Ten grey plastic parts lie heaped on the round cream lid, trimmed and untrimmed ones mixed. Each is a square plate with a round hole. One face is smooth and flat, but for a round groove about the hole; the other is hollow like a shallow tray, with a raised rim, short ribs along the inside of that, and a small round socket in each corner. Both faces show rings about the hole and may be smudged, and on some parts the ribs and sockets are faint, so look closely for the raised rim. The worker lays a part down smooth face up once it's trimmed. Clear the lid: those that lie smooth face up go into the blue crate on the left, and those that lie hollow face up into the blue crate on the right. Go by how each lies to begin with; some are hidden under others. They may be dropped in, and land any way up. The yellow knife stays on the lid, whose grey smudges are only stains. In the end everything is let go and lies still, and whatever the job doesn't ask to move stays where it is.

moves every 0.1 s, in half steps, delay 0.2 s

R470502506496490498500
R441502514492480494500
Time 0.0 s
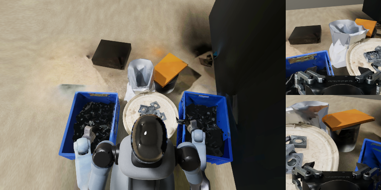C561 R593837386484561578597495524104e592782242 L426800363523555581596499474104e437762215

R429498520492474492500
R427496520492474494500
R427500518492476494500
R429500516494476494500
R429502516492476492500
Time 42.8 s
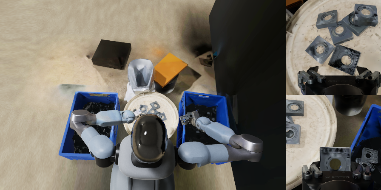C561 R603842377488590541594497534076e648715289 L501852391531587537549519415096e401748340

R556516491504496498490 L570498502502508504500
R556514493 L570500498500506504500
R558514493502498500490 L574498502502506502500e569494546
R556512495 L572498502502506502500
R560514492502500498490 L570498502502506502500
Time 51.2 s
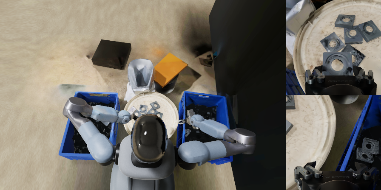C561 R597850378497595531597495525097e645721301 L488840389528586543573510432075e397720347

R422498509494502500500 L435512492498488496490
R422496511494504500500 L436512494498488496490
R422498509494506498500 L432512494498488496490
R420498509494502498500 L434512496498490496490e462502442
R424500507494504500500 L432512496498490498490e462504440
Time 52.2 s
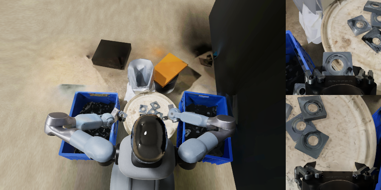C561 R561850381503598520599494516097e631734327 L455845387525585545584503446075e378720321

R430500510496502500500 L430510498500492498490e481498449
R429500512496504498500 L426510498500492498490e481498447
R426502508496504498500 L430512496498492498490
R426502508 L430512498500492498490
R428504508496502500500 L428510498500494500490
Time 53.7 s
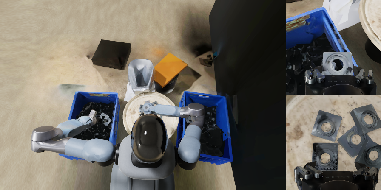C561 R515852387506599513599493510097e596747353 L412851384524585546590498457075e370715299

R480502499 L478504497
R482502499 L482504497
R484502499 L484502499
R484502497e483494509 L484502499
R484500499e483492511 L484502499
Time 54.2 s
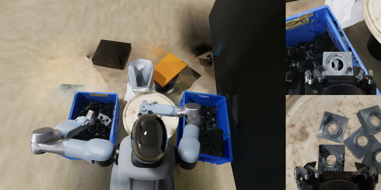C561 R511853388506599512599493510097e591748354 L408852384523585546590498457075e370715297

R486500501 L486502499
R492500500 L490502499
R496500498 L494502498
R496500496 L496500496
R496500496 L496500496
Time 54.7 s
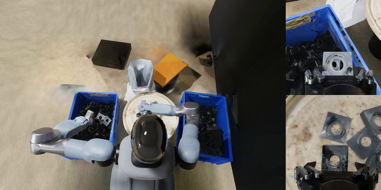C561 R509853388506599512599493510097e589747355 L406852384523585546590499457075e370715296

R496500496
R496500496
R496500496
hold
hold
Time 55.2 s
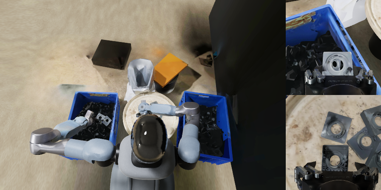C561 R508853388506599512599493510097e589747355 L405852383523585546590499457075e370715296

hold
R500514502 L500500500500498500523
R502526502 L500500500500498500523
R504532502498502500500 L500500500500500500520
R502526500 L498500502500500500507
R502520502
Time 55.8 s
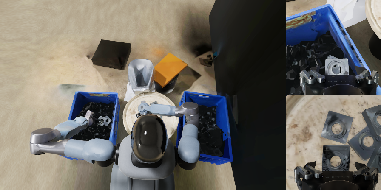C561 R508856388506599512599493510097e588748355 L405852383523585546591498458093e370715296

R502518500
R502516500
R500514500500500502500
R500514500e503516490
R504514500
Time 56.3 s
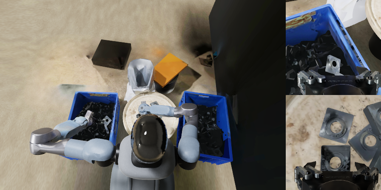C561 R508860388505599511599494509097e587750355 L405852383523586546591498458096e370715296

R504510500
R502502504
R500500502
hold
hold
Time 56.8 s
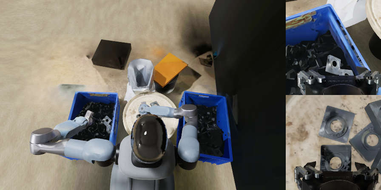C561 R508863388505599511599494509097e587752354 L405852383523586546591498458096e370715296

R500500502500498500460
R500500500500498500460
R502500502500500500460
R502500500500500500460
R502500500500500500460
R502500500500500500460
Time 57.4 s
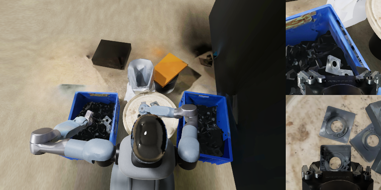C561 R508863388505599511599494509076e587752354 L405852383523585546591498458096e370715296

R502480500
R502460500
R524434503504498502490
R548420501506496502490
R578420497506496502490
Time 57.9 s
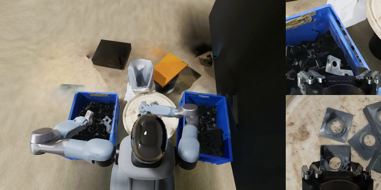C561 R510858388505599511599494510076e591750353 L405852383523585547591498458096e370715296

R584424493508492504490
R590432493510490503490
R584436491510490503490
R548462491504494502490
R512486495
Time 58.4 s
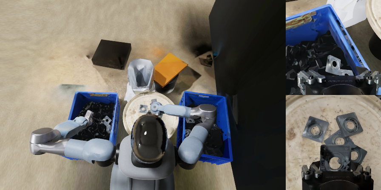C561 R531840387502598519599495514076e612738347 L405852383523585547591498458096e370715296

R494498496
hold
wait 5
R524504499504498502490 L529500508500506500505
R546506499506496502490 L557500517498512500505
R558510495504496500490 L569496522498514500500
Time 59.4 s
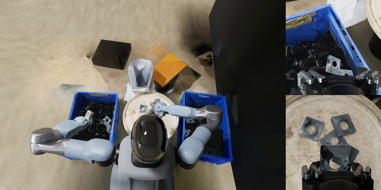C561 R535836387501598521599496517076e619734343 L406853384523586546591498458097e370715297

R552510495504494502490 L567494522498512500500
R556510495506494502490 L569496522498512500500
R556510495506496500490 L567496520498512500500
R552508493504496502490 L567496520498514500500
R556508495506496502490 L567498522498514500500e512524531
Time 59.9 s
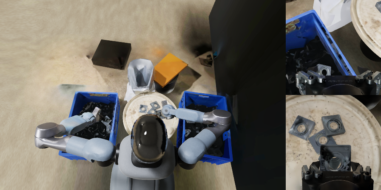C561 R548838387498597526598496521076e628731333 L422852389528587541585498448101e372718305

R558510497506498500490e530476464 L565498522500512500500e512524529
R554510493504496502490e526474468 L565500518498510500500
R556506501506496502490 L567500516496512500500
R558506501506498500490 L565496522498512500500
R554508499506496500490 L561498522500512500500
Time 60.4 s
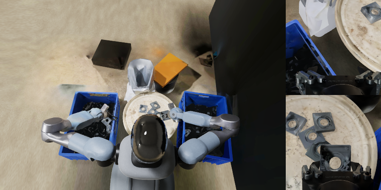C561 R560840386495595531597497526076e636726324 L439852394531588536579497439101e376723315

R560508498506496500490 L563500522498512500500
R560510498504498500490 L561498520498510500500
R558508499504498500490 L564498524498510500500e526520538
R560508498504496500490 L563500522498512502500
R558508499504498500490 L563500520500510500500
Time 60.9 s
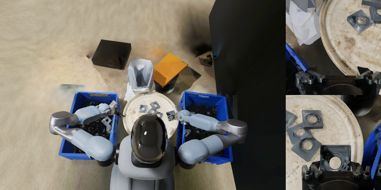C561 R573842386493593535595497530076e641722314 L456852399535589530572495431101e382726326

R560508500506498500490 L561500520498510500500
R560506502506498502490 L563502522498510500500
R560508498504498500490 L564498524500508500500
R560508500504498500490 L561500520498508500500
R560508500504498502490 L563500522498508500500e547500551
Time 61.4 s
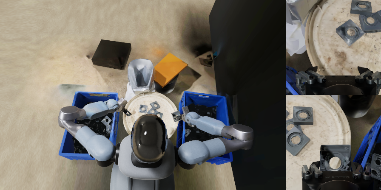C561 R586843385490592538594496533076e645719305 L473852404537589525565494425101e390730337

R562508500504500500490 L562500524500508500500e547494549
R560508498504500500490 L558502525500508502500
R560510498504498500490 L559504522498508502500
R562510498504498498490 L559502520498508500500
R562510498504498498490 L561500522500506500500
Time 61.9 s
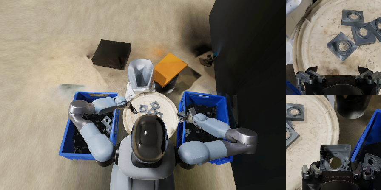C561 R599845385487590541593497536076e646717299 L489852409539590521560493420101e402731349

R562508496 L562502524500506500500e561492542
R562508496502500500490 L563502522e563486542
R560508498504500500490 L556504525500504502500
R564510498 L558506525500504502500
R562510494502500498490 L557504523500504502500
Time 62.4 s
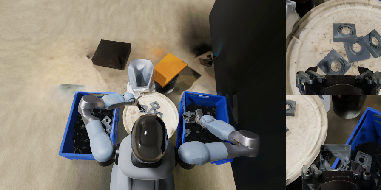C561 R612847385486589543592496538076e647716295 L506852414541590518555491417101e416732358

R562508498 L559506522500504500500e566498528
R562508496502500500490 L561508520e570496526
R560506496 L551506523500502502500
R544506495 L529504516
R532506496 L523504513
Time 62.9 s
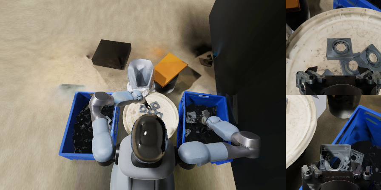C561 R625848385485588545592496539076e647716294 L522853419541590516552491415101e431732365

R528504498 L525506511
R530504496 L531504508e539494510
R526504498 L522506507e535490510
R520504497 L513504509502502502500
R516504497 L510504507
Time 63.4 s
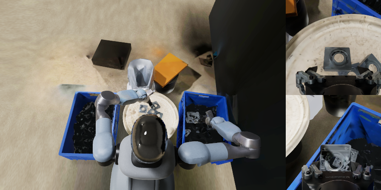C561 R632849385485588545592496538076e647716293 L530854422541590515553491415101e440733367

R512502499 L510502507
R512502499 L510504503
R512502499 L508504502
R512504497 L510504501
R510504497 L508504502e518492505
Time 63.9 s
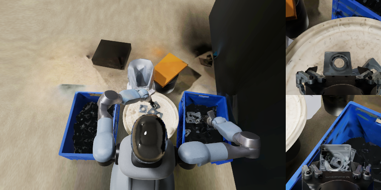C561 R635849385485588545592496538076e647716294 L533854424541590516552492415101e445732368

R506502498 L504504500e512492503
L496502502
L496500502
hold
hold
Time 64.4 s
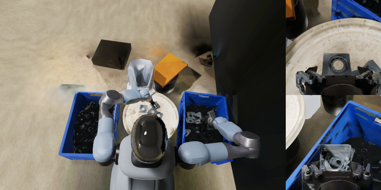C561 R636850384486588545592496538076e647716294 L535854424541590516552491415101e447732368

R502500500502498500522 L502518500
R502500500500498500522 L506530502
R504502498500500500519 L508534500
R502502500500500500506 L506528502
L502522504
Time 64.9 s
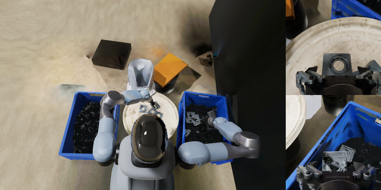C561 R636850384485588545592496539094e647716294 L535858424541590516552491415101e449733368

L504518502
L504516502
L504514500
L502514500
L502514500
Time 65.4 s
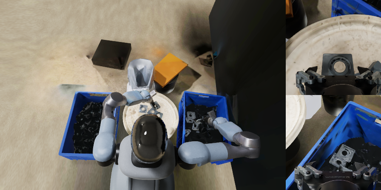C561 R637850385485588545592495539097e647716294 L537862425540590516552492415101e452737367

L504512500
L502506500
hold
hold
hold
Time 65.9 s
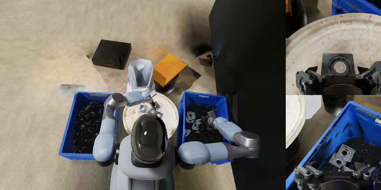C561 R637850384485588545592495539097e647716294 L537864425540590516552492415101e454738367

L500502500498502500460
L500502500498502500460
L498502500500500500460
L500502498500500500460
L500502498500500500460
L498502498500500500460
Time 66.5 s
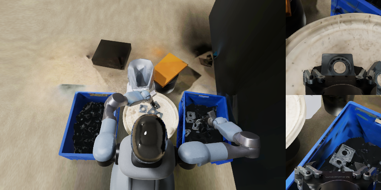C561 R637850384485588545592495539097e647716294 L537864425541590515551491415081e454738367

L498482498
L498462500
L474434504502496500490
L450420501502492500490
L424420495502488500490
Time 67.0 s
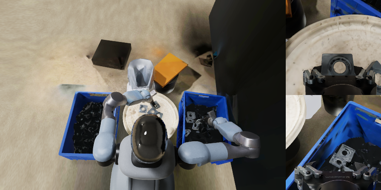C561 R637850384485588545592495539097e647716294 L536859425540590515552491415081e450735367

L415424489504488498490
L411432487502488498490
L415436489502488498490
L455460493502492498490
L488486495
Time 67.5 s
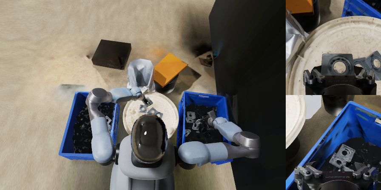C561 R637850384485588545592495539097e647716294 L514842424538590522561493421081e428722365

L506496494
hold
hold
hold
hold
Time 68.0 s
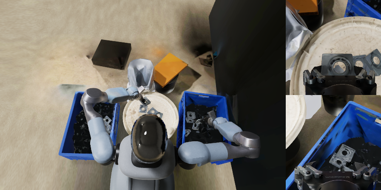C561 R637850384485588545592495539097e647716294 L511838423539589523563493423081e420719363

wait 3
L480504505500494500490e490502495
L425516521496478500490e461510480
L350530533492458500490e423522457
L278546533490442501490e394528432
L228554516488432503490e380526411
L199554488486426505490e381520395
L201546460486428507490e395512388
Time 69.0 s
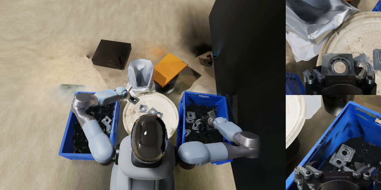C561 R637850384485588545592495539097e647716294 L476844428530591530585489448081e405722353

L228536440489438509490e413504393
L286524437490452507490e439498412
L369512454494470504490e465498444
L449506481498488502490e487500479
L496502496
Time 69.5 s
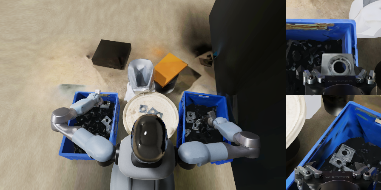C561 R637850384485588545592495539097e647716294 L410852416507595531600492500081e383724329

L504502500
L504502500
hold
hold
hold
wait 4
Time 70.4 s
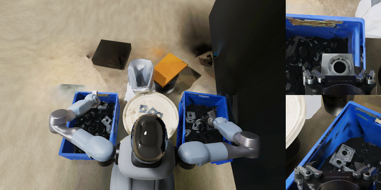C561 R637850384485588545592495539097e647716294 L407853415506595531600493503081e381724326

hold
L500500500500500500515
L500500500500500500515
L500500500500500500514
L500500500500500500505
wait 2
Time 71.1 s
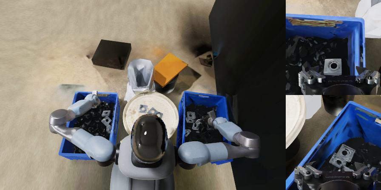C561 R637850384485588545592495539097e647716294 L407853415506595531600493503094e381724326

hold
hold
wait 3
L512502505e504504508
L551506521498502502500e520512531
L605508540498506502500e544524559
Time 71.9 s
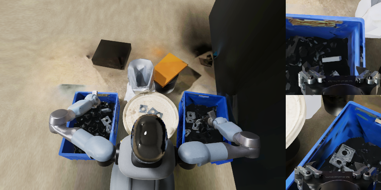C561 R637850384485588545592495539097e647716294 L407853415506595531600493503095e382725328

L661510548498510502500e567536580
L699512540496510504500e588544591
L732510524492512502500e608550594
L745506501490514503500e621550587
L739500476490514503500e625546573
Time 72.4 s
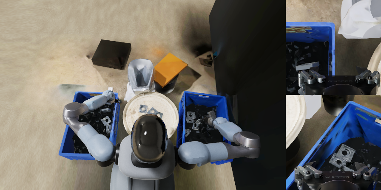C561 R637850384485588545592495539097e647716294 L442856423504596527600496497095e397732343

L722494455490514503500e622540557
L689488447490512501500e609534542
L643488451490510501500e586524527
L582492469494506502500e553514513
L529496490e520506505
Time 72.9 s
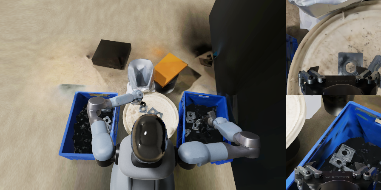C561 R637850384485588545592495539097e647716294 L497855415505598517599497486095e425742359

hold
L494500502
L496500500
L496500500
hold
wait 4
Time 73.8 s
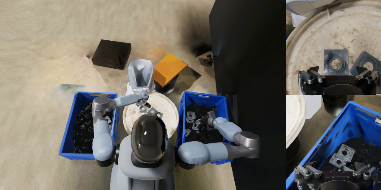C561 R637850384485588545592495539097e647716294 L505854412505599516599498484095e432744361

hold
L500520504
L500536506500498498500
L498538502
L498532502e514494507
L502526504e517488511
L500520506
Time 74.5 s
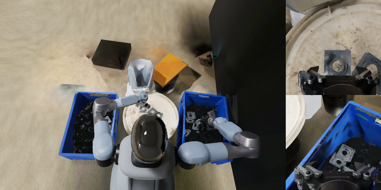C561 R637850384485588545592495539097e647716294 L504860413506599515599497486095e433746360

L500516506
L502514502
L502514502
L502512502e512488507
L502512502e513486509
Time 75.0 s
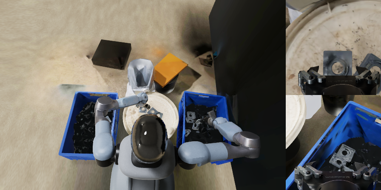C561 R637850384485588545592495539097e647716294 L504864413505599516599497486095e436745361

L498508506
L500504504
hold
hold
hold
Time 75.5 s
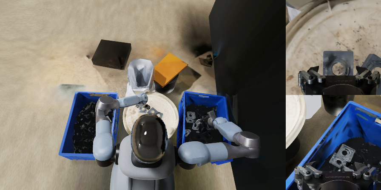C561 R637850384485588545592495539097e647716294 L504866413505599515599497486095e438744362

hold
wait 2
L500500500500500500460
L500500500500500500460
L500500500500500500460
L500500500500500500460
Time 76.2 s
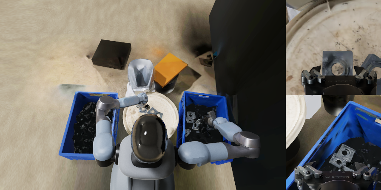C561 R637850384485588545592495539097e647716294 L505866413505599516599497485081e438744362

L500500500500500500460
L500500500500500500460
L500480500
L500460500
L474434502502502498490
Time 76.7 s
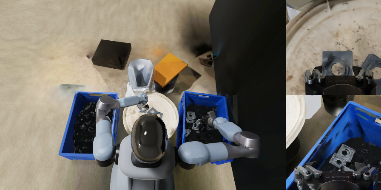C561 R637850384485588545592495539097e647716294 L505866413505599515599497485075e437743362

L450420501506504498490
L420420497508504498490e405426490
L413424491508508498490e401422480
L403432490510508499490
L411436489510508497490
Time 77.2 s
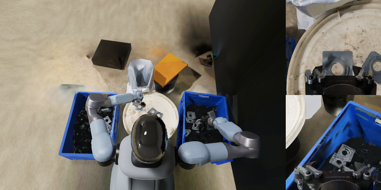C561 R637850384485588545592495539097e647716294 L493850413507598519598496483075e423733361

L453464489504506498490
L486486495e488480495
L506498496e502488504
hold
hold
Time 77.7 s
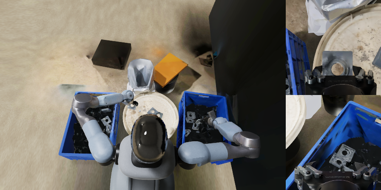C561 R637850384485588545592495539097e647716294 L479841412509597523598496479075e407723355

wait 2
L490502503502498498490e490504493
L461514512504494492490e464518472
L411530523507488488490e434532442
L357544525509482489490e413540415
L314550511510480491490e405536391
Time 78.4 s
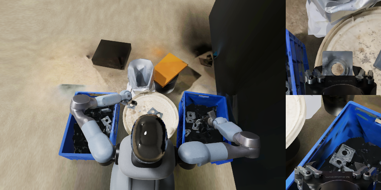C561 R637850384485588545592495539097e647716294 L475842414513596526598493480075e403724350

L283548493510480497490e406524377
L266540472508482504490e416508375
L283526457506488508490e433494386
L319516453505492510490e452486409
L386508465500496506490e472488442
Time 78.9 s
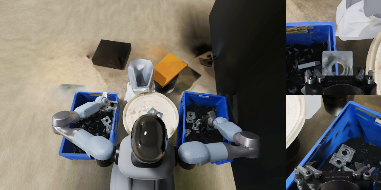C561 R637850384485588545592495539097e647716294 L426852414511592537599491492075e382730325

L453504483e491496477
L490498499
hold
hold
hold
